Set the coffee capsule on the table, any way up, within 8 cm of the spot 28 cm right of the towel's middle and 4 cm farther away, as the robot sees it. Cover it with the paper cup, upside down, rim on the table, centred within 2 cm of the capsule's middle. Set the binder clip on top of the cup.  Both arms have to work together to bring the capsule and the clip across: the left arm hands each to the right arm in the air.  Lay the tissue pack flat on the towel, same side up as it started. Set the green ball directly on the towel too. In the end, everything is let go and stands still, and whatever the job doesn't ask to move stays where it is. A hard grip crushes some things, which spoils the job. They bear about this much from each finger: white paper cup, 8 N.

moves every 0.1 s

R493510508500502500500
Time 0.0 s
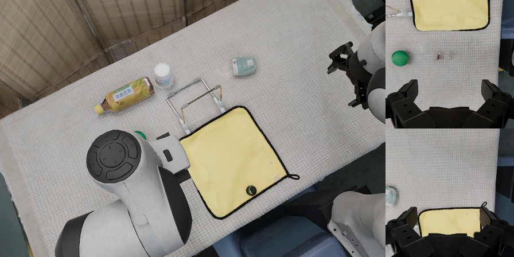C576 R586676319500600501544501410085e637595211 L474679263502600499545498410085e524594157

R486520517500504500500
R479529525500505500500
R474537528499506500500
R472540530498507500500
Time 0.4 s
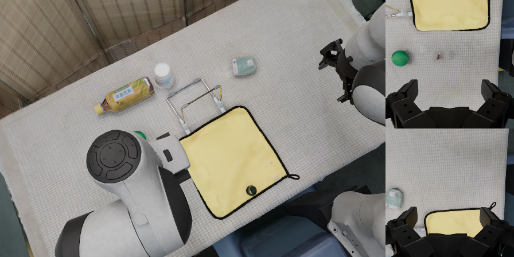C576 R582683325500600503541503409085e633591218 L474679263502600499545498410085e524594157

R471539531498508500500
R470538532498508500500
R470537532498508500500
R470537532498508500500
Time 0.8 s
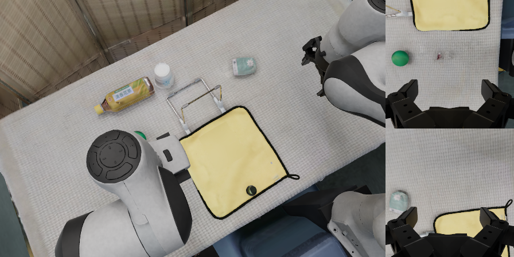C576 R575693333501600502535502406085e626587232 L474679263502600499545498410085e524594157

R470537533498508501500
R470537533498508501500
R471538533498508501500
R471538533498508501500
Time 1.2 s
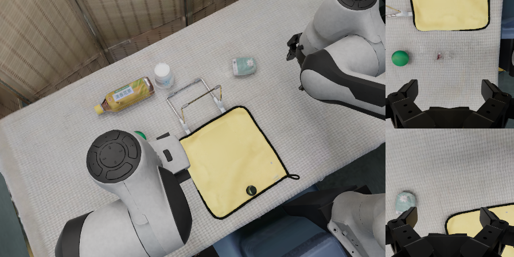C576 R569701340501600502530502405085e620586245 L474679263502600499545498410085e524594157

R471538534499508501500
R471539534499508500500
R471539534499508500500
R472539535499508500500
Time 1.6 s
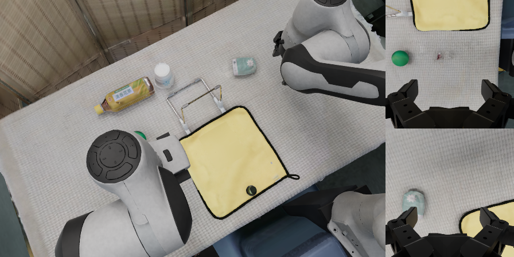C576 R560712349500600501522501403085e612588261 L474679263502600499545498410085e524594157

R473539536499508499500
R473540536500507499500
R472540536500507499500
R471540535500507499500
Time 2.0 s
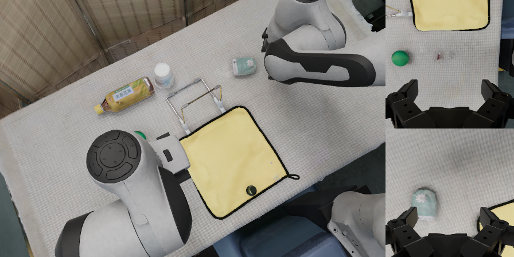C576 R555721357500600500516500401085e606592272 L474679263502600499545498410085e524594157

R471540534500507499500
R478530526500505499500
R480529524501505499500
R483527522501505500500
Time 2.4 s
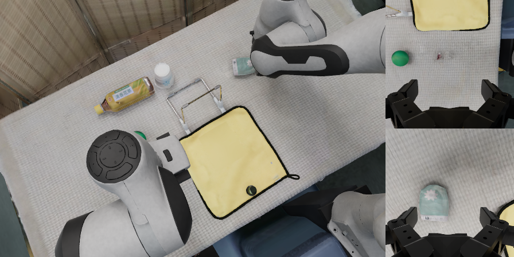C576 R549730364500600499511499401085e601599283 L474679263502600499545498410085e524594157

R484526521501505500500
R488521516501503499500
R491521513501503499500
R493520511501503499500
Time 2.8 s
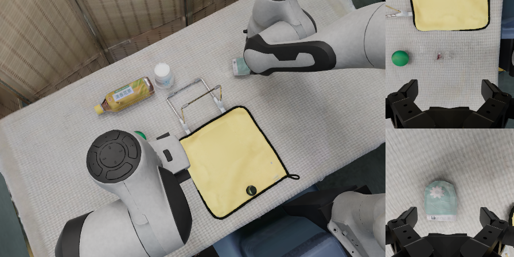C576 R545735368499600499508499400085e598603289 L474679263502600499545498410085e524594157

R495519509502503499500
R497518508
R497517508
R497515507
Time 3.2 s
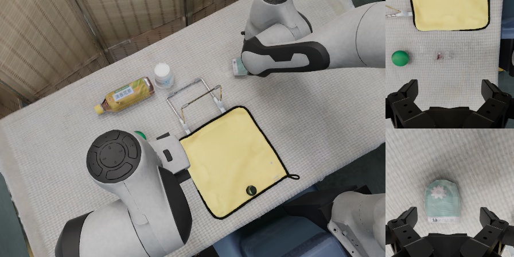C576 R544739369499600499506499400085e596606291 L474679263502600499545498410085e524594157

R497515507
R498515507501502499500
R498512507
R499510506
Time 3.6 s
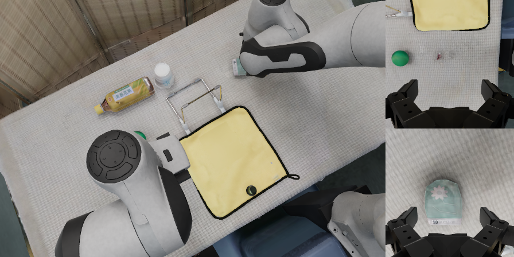C576 R543742369499600498506499400085e595607292 L474679263502600499545498410085e524594157

R499507506
R499505505
R499505504
R500505504
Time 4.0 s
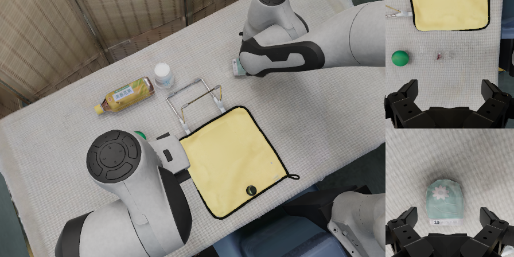C576 R543742370499600499505499400085e595608293 L474679263502600499545498410085e524594157

R500505503
R500504502
R500502502
hold
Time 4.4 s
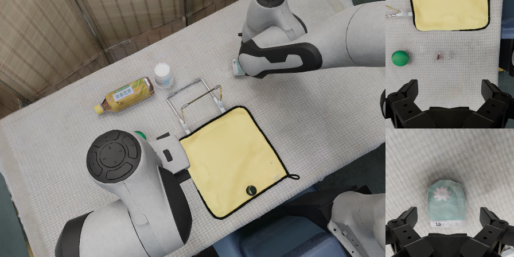C576 R543743370500600500504500400085e594608294 L474679263502600499545498410085e524594157

hold
hold
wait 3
R499507500
R499513501
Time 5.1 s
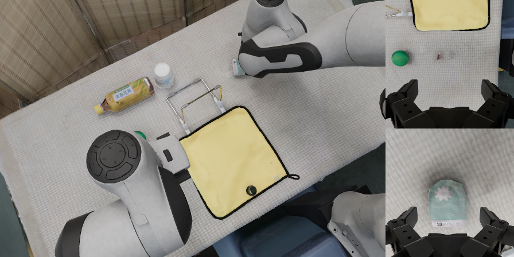C576 R543744371500600500504500400085e594609294 L474679263502600499545498410085e524594157

R498517501
R498515502
R498514502
R498512503500501500500
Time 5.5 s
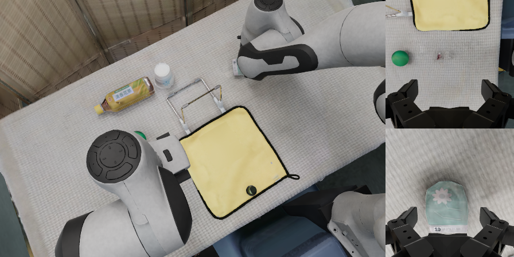C576 R543747371500600499505499400085e593611295 L474679263502600499545498410085e524594157

R498511503
R498511503
R498511502
R498512502
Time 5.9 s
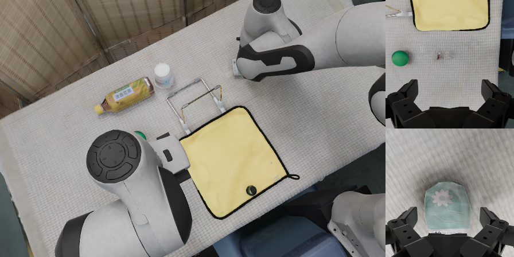C576 R543751371500600499504499400085e592612297 L474679263502600499545498410085e524594157

R498509502
R498506502
R498503502
R499501502
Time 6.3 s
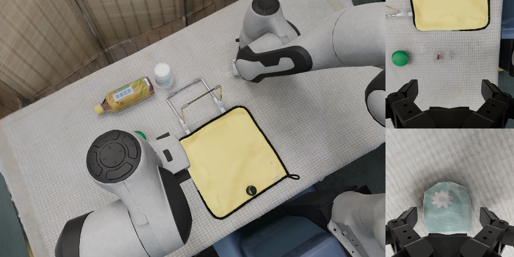C576 R543752371500600499504499400085e592613298 L474679263502600499545498410085e524594157

R499500502501500500460
R500500501501500500460
R500501500500500500460
R500501499500500500460
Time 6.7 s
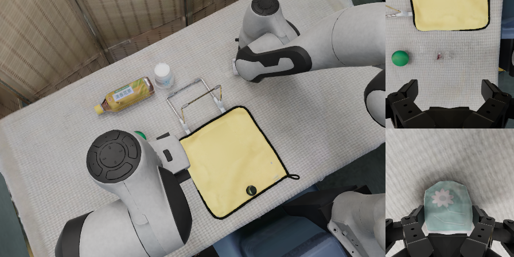C576 R542752372500600500504500400059e591614298 L474679263502600499545498410085e524594157

R500501499500500500460
R501501499500500500460
R501501499500500500460
R501501499500500500460
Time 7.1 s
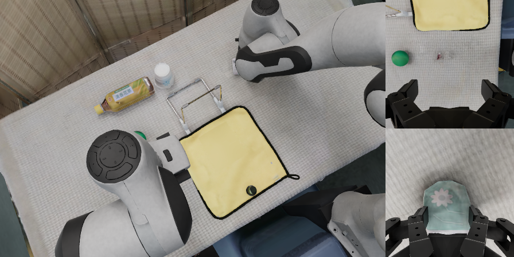C576 R542752372500600500504500400051e591614298 L474679263502600499545498410085e524594157

R501501499500500500460
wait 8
R501486497
R501472495
R502466482
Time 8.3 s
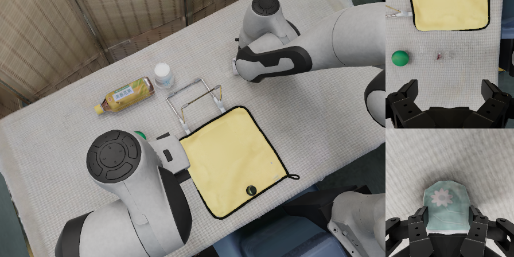C576 R542751372500600501504501400051e592613297 L474679263502600499545498410085e524594157

R504462470
R506468455499501499490
R508476446
R508482443
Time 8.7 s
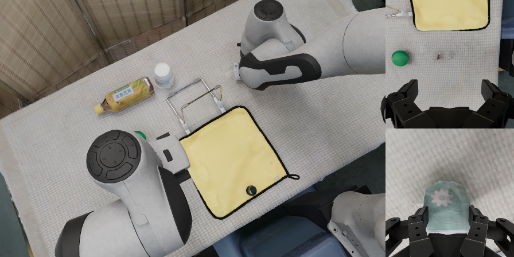C576 R543746362501600500503500400051e593606290 L474679263502600499545498410085e524594157

R508486443499502500490
R508488445
R508488446
R507488446
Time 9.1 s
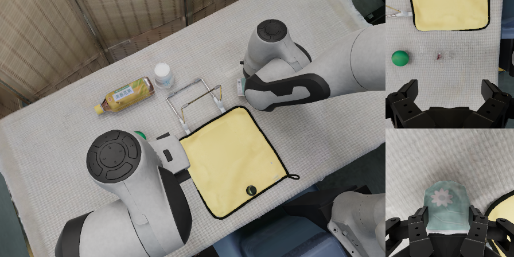C576 R544746349502600499502499400051e594602284 L474679263502600499545498410085e524594157

R506487447
R504487447501501502490
R503487447
R499487447501502501490
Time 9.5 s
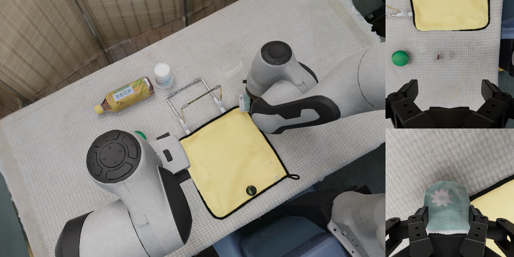C576 R546746333501600499501499400051e596597277 L474679263502600499545498410085e524594157

R497487447
R491488449
R487488451
R490489466
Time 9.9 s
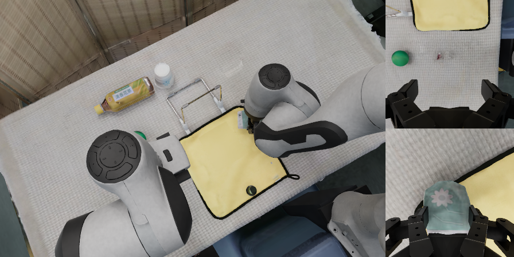C576 R543745318501600499500499400051e597594271 L474679263502600499545498410085e524594157

R489491471
R490493476501501501490
R489495477
R491495482
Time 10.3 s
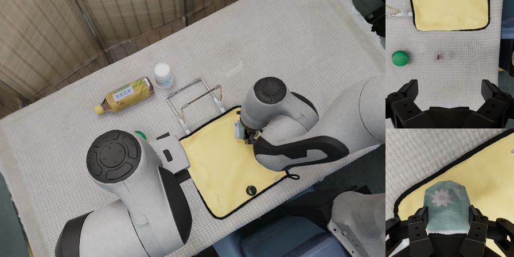C576 R540745311501600499499499400051e596594268 L474679263502600499545498410085e524594157

R493499487
R495502492
R496505495
R496507495
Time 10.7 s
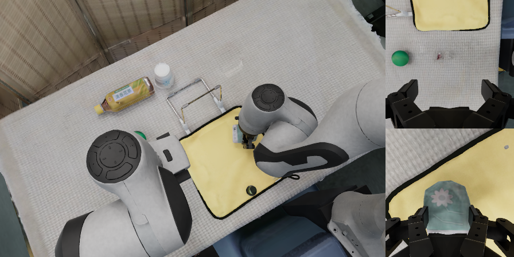C576 R539746308501600500499500400051e595594268 L474679263502600499545498410085e524594157

R496508496
R495509496
R495509497
R495508498
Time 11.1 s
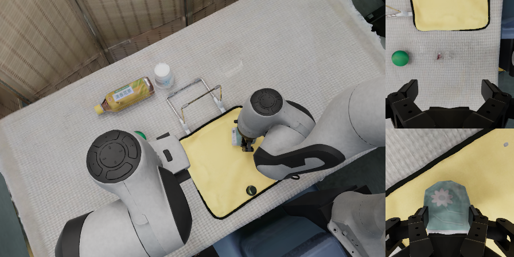C576 R538749306500600500499500400051e594595269 L474679263502600499545498410085e524594157

R496505499
R497502501
R497500503
R497498503
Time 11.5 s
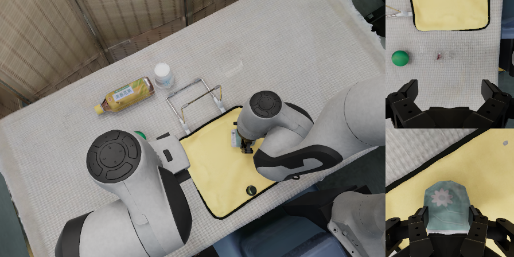C576 R538750306500600500499500400051e592596270 L474679263502600499545498410085e524594157

R497498503
R497498503
R497498503
R497498503
R497498502
R498499501
hold
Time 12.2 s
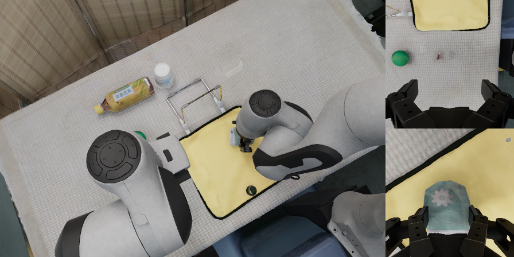C576 R537750306500600500499500400051e592596270 L474679263502600499545498410085e524594157

hold
hold
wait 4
R501500500500500500527
R501500500500500500527
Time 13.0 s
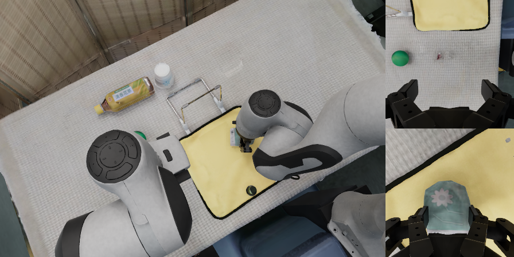C576 R537750306500600500499500400054e592596270 L474679263502600499545498410085e524594157

R501500500500500500527
R500500500500500500520
R500500500500500500512
hold
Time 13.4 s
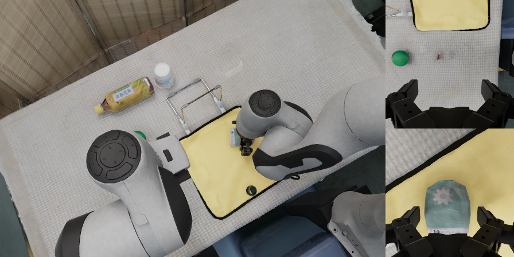C576 R537750306500600500499500400078e593596270 L474679263502600499545498410085e524594157

hold
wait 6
R500486500 L496510508
R500473500 L491520516
R501460500 L487530523
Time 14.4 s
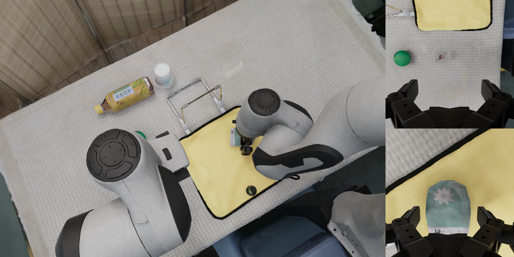C576 R537748307501600500499500400078e594595268 L473680265502600500545499410085e523593159

R501449499 L484539527
R505445500 L483543528499501500500
R510445501 L482543529
R518449504 L482542529
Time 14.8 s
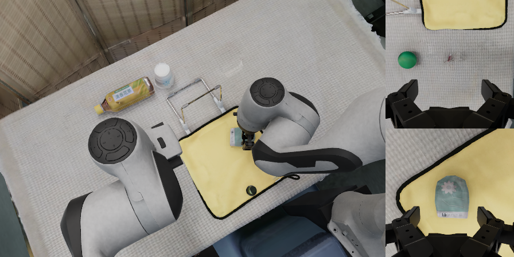C576 R537734309502600501498501400078e602590260 L470691273501600500545500411085e518589170

R524454505 L481540529
R531459507 L480538530
R534463508 L480537532499503500500
R536465510 L479537532499503500500
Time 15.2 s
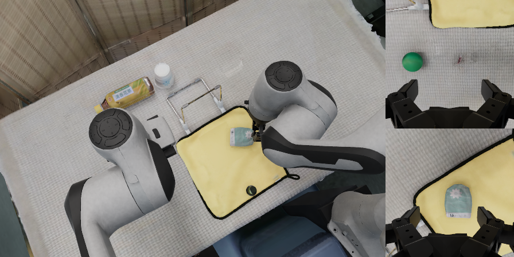C576 R544723313502600501497501400078e611587252 L466701280501600500545500410085e512586183

R537466510 L479538533
R536466510 L479539532
R535466509499498503500 L479540533
R525475504499498503500 L479540533
